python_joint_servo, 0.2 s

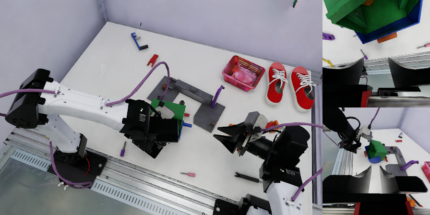R joints -1 42 19 5 -76 -20, 186 -145 181, 24 97 -8, 97 -24 4, 26. L joints -72 85 61 -61 -22 -54, 108 82 87, 38 4 -92, -27 -95 -15, 78. Camera -153 -67 800, 50 17 -85, 33 -94 1
right.servo_j([-0.019, 0.735, 0.335, 0.091, -1.324, -0.343])
right.gripper.move(0.026)
left.servo_j([-1.263, 1.490, 1.062, -1.061, -0.384, -0.947])
left.gripper.move(0.078)

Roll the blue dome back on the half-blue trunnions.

right.servo_j([-0.016, 0.724, 0.302, 0.100, -1.313, -0.328])
left.servo_j([-1.356, 1.564, 1.071, -1.050, -0.640, -1.246])
